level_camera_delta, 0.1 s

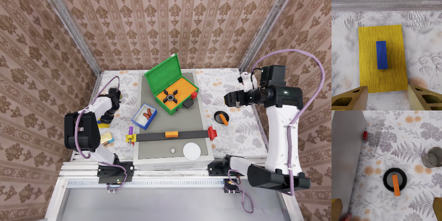R 315 542 377, -12 82 57, 98 0 21, 92. L -401 774 401, -59 80 3, 1 -4 100, 39. Camera 845, -3 87 50, 100 3 0

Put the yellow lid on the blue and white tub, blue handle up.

L488501497497493506499
